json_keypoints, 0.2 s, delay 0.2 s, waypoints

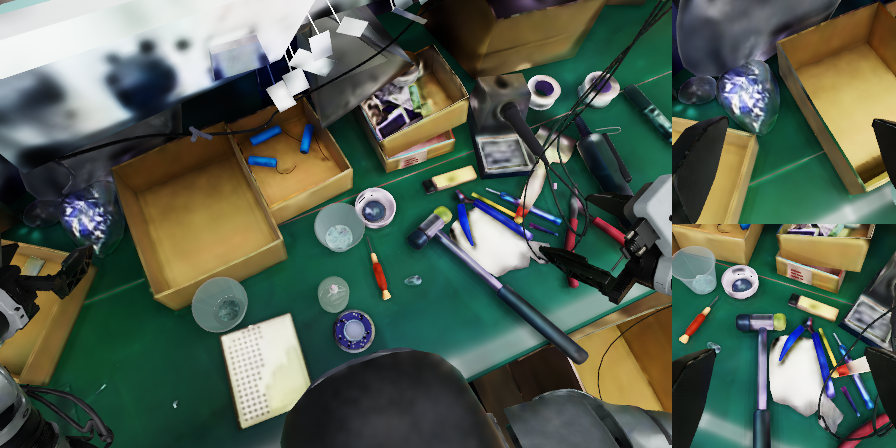R 174 -278 207, 75 31 -59, 39 -92 0, 82. L 356 285 186, 74 -30 -60, -36 -93 2, 82. Camera 107 27 651, 34 -12 -93, -34 -94 0
{"right": {"points": [84.2, -316.0, 277.5, 154.1, -231.5, 207.1, 193.6, -325.3, 207.3]}, "left": {"points": [266.4, 320.9, 257.6, 337.0, 237.2, 186.8, 374.1, 332.0, 185.0]}}

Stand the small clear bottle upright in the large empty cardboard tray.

{"left": {"points": [270.9, 302.2, 236.4, 329.2, 208.9, 166.4, 380.1, 297.1, 165.4]}}
